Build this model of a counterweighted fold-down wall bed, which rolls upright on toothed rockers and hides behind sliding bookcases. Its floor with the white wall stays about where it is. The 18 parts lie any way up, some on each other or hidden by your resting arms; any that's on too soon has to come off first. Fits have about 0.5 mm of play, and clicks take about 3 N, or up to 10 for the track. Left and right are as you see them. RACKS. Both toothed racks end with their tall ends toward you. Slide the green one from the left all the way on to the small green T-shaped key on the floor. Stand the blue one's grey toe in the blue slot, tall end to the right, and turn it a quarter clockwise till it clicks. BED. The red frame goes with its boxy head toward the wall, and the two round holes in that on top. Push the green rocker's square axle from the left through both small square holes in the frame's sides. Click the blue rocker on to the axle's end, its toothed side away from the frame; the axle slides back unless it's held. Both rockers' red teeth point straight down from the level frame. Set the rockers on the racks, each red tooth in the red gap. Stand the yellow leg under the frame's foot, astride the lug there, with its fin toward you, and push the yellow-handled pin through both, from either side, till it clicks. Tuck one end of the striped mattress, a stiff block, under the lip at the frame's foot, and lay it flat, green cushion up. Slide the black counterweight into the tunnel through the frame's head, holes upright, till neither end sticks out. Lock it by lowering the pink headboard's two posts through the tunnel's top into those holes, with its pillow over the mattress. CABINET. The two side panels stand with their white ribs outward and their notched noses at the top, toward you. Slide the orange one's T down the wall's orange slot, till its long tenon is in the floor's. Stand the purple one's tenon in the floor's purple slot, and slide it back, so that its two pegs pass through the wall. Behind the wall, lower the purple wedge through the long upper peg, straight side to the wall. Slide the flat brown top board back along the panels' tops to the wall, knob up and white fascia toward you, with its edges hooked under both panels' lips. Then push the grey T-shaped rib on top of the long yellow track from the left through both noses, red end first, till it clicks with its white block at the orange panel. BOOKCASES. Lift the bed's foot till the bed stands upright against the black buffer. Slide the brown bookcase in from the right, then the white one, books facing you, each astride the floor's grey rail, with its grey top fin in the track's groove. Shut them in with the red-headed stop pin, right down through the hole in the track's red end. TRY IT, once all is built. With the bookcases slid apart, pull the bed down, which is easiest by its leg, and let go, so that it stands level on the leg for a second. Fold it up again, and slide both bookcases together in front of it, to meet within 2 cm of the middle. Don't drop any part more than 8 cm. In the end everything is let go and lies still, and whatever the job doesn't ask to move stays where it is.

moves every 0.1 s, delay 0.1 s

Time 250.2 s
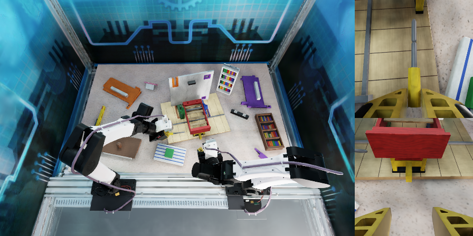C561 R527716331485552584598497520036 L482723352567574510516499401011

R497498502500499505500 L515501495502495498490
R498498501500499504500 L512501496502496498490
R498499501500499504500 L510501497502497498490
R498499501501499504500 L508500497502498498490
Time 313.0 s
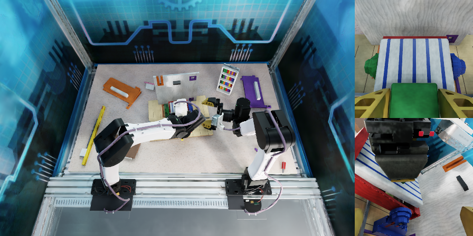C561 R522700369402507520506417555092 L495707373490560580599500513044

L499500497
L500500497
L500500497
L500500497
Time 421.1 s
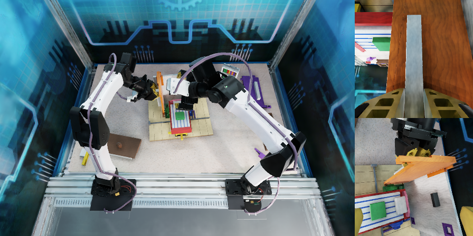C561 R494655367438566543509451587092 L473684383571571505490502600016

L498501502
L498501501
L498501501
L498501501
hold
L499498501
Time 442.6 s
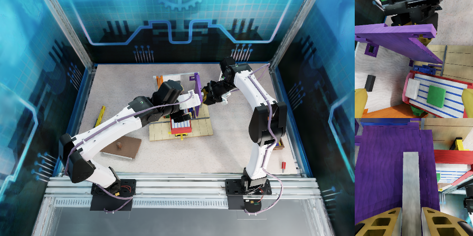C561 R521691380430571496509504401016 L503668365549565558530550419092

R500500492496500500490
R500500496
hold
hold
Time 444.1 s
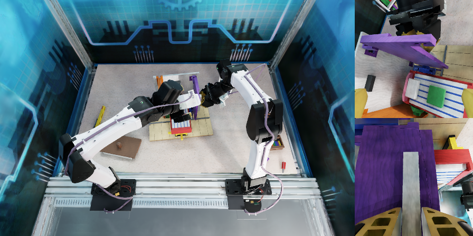C561 R519695379430571490511496401016 L503668365549565558530550419092

R498511510504500500490
R499512508503500500490
R499512507
R500513506
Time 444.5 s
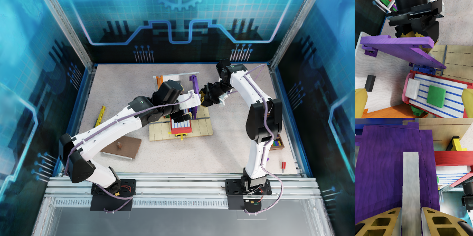C561 R519695380430571491511498401016 L503668365549565558530550419092

R500512505
R500511504
R500511504
R500511504
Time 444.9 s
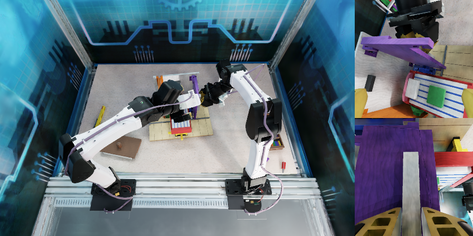C561 R519696380430571491511498401016 L503668365549565558530550419092

R500509504
R500506503
R501502502
R501502501
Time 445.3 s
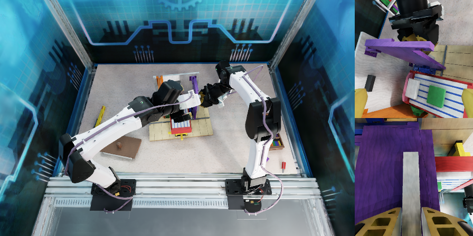C561 R519698381430571491511498401016 L503668365549565558530550419092

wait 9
R502502501501501499490
R503504503502501499490
R503505503
R503506503
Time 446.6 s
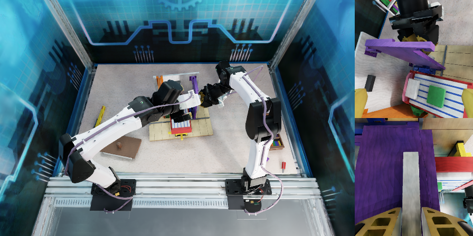C561 R519698381429570492511499401016 L503668365549565558530550419092

R503506502
R503506502
R503505503
R503505503
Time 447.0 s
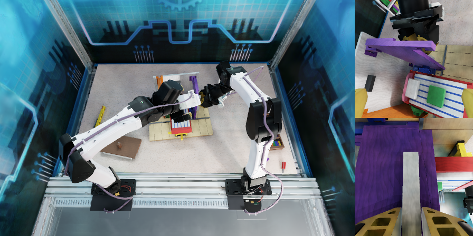C561 R519698381429570492511499401016 L503668365549565558530550419092

R502505503
R503505503
R503505503
R503505503
R502505503
R502505503
R502504502
R502505502
R502505502
R502504502
R502504502
R502502502
R501499502501501497490
R502499502501501497490
R502499502501501497490
R502499502501501497490
R502499502501501497490
R502499502501501497490
R502499502
R502499502
R502499502
R502499502501501497490
R502499502
R502499502
R502499502
R502499502
R502497502
R502494502
R502495502
R502495502
R502495502
R502495502
R502495502
R502495502
R502495501
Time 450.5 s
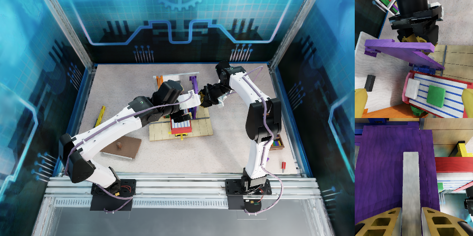C561 R519698381431572493510500401016 L503668365549565558530550419092

R500493500
R497491499500499504490
R496491499500499504490
R495491498500499505490
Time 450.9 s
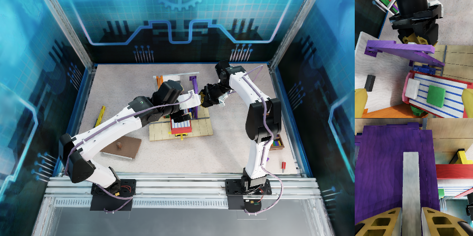C561 R520699382434575494509500400016 L503668365549565558530550419092

R495492498500499505490
R495493499500499504490
R496494499500499504490
R497495499500499503490
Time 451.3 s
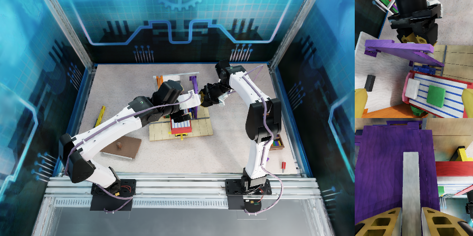C561 R519698382433574494510500400016 L503668365549565558530550419092

R498497499
hold
hold
hold
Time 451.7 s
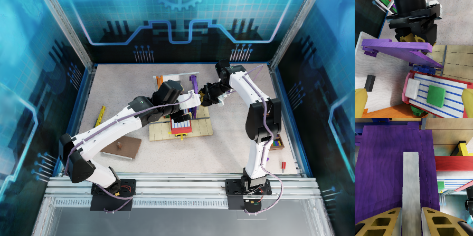C561 R519697382431572493510500401016 L503668365549565558530550419092

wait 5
R502504500
R503506501
R503507501
R503509500
R504512500
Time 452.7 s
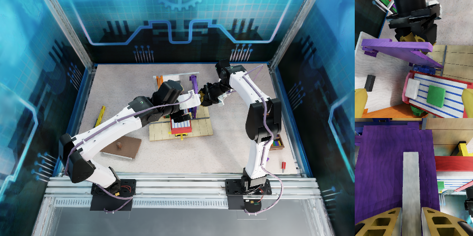C561 R519697382431572493511501401016 L503668365549565558530550419092

R503512500
R503511499
R502510500
R502509500
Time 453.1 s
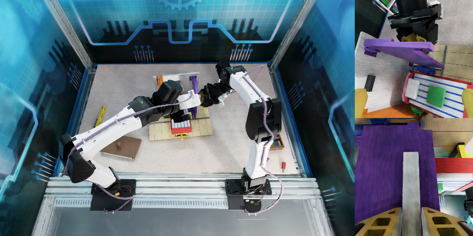C561 R519698381431572493511500401016 L503668365549565558530550419092

R502509500
R502509500
R502507500
R502505501
R501503501
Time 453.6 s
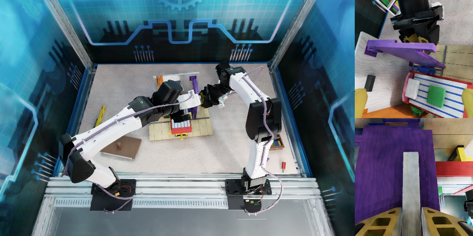C561 R519699381431572493510500401016 L503668365549565558530550419092

R501502501
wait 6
R498501499
R496501499500500501490
R496501499
R497501499
R497501499
R496501499
R497501499
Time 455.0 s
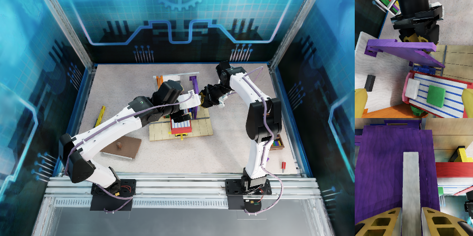C561 R520699381430571493510500401016 L503668365549565558530550419092

R498501499
R498501500
R498501500
R498501500
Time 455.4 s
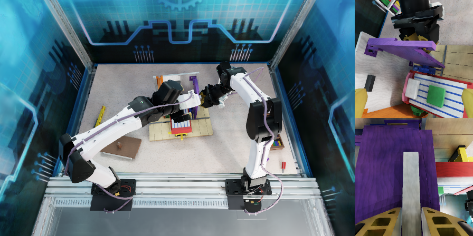C561 R520700381430571493510500400016 L503668365549565558530550419092

R498501500
R498501500
R498501499
R498501499
R498501499
R498501500
R498501500
R496501499
R494501499
R495501499
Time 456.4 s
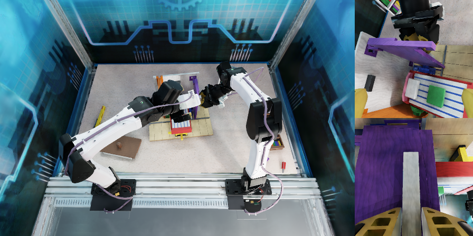C561 R520700382430571494509500400016 L503668365549565558530550419092

R495501499
R495501499
R495501499
R495501499
R495501499
R495501499
R495501499
R495501499
R495501499
R495501499
R495501499
R495501499
R496499499
R497497500
R496497500
R496497500
R496497500
R496497500
R496497500
R497497500
R497497500
R502497501
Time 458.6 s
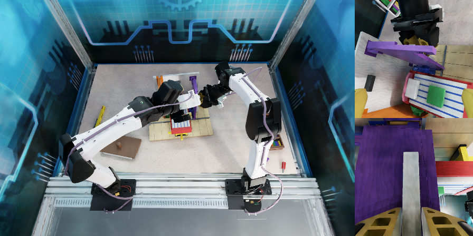C561 R518700381430571493510501401016 L503668365549565558530550419092

R502496502
R502496502
R502496502
R501497502
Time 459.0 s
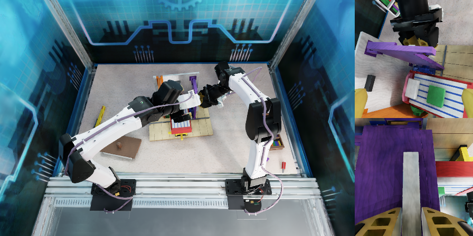C561 R518699382430572494510501401016 L503668365549565558530550419092

R501498500
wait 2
R501502499
R501505500
R500505499
R501507499
R502509499
R502509498
R502509498
R502509497
R502509497
R502509497
R502509497
R501507498
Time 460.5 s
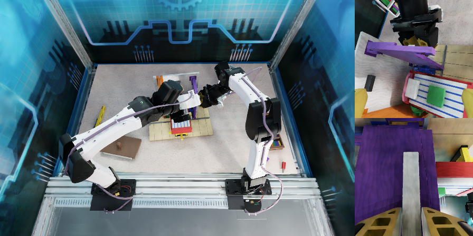C561 R518700381430571493510501401016 L503668365549565558530550419092

R501504500
hold
hold
hold
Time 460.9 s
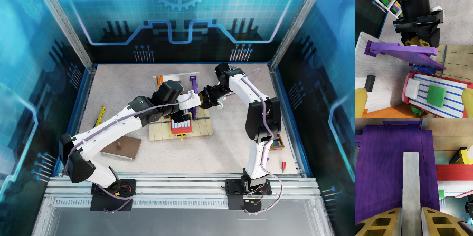C561 R518701381430571493510500401016 L503668365549565558530550419092

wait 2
R500501502
R500501503
R500500506
R500500508
R500500510
R499500512
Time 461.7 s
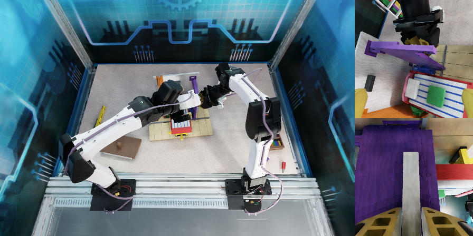C561 R519701382429570493510499400016 L503668365549565558530550419092

R499500511
R499500508
R499500506
R499500506
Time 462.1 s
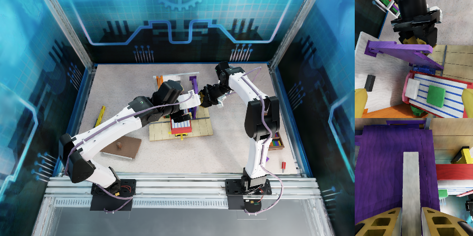C561 R519701383429570492510499401016 L503668365549565558530550419092

R500500505
R500500503
R500500503
R500500503
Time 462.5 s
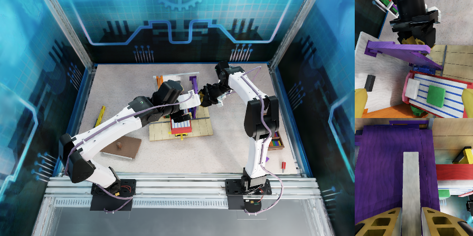C561 R518701384429570492510500401016 L503668365549565558530550419092

hold
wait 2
R501500503
R501500505500500499490
R500500507
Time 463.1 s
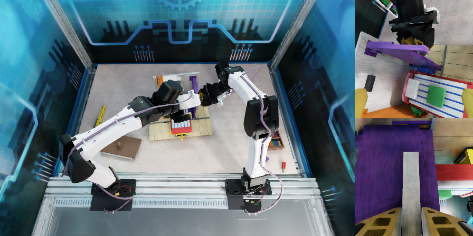C561 R518701385429570493510500401016 L503668365549565558530550419092

R500500508
R500500505
R500500504
R500500504
